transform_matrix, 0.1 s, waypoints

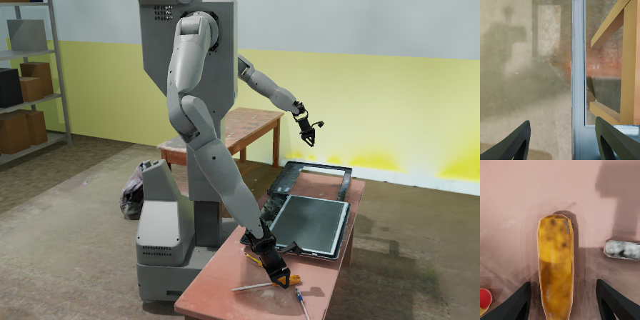R 358 -682 20, 39 14 -91, 33 -94 0, 56. L 525 476 129, 43 -9 -90, -23 -97 -1, 57. Base. Camera 327 -1916 893, -8 94 -34, 100 9 0
right matrix: 0.858 0.330 0.394 0.358 0.298 -0.944 0.142 -0.682 0.419 -0.005 -0.908 0.020; gripper: 0.056
left matrix: 0.876 -0.227 0.425 0.525 -0.209 -0.974 -0.089 0.476 0.435 -0.010 -0.901 0.129; gripper: 0.057
base: 0.000 0.000 0.000

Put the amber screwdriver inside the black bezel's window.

right matrix: 0.858 0.334 0.390 0.358 0.300 -0.943 0.148 -0.682 0.417 -0.010 -0.909 0.021
left matrix: 0.876 -0.234 0.421 0.525 -0.213 -0.972 -0.099 0.475 0.433 -0.003 -0.901 0.128; gripper: 0.058
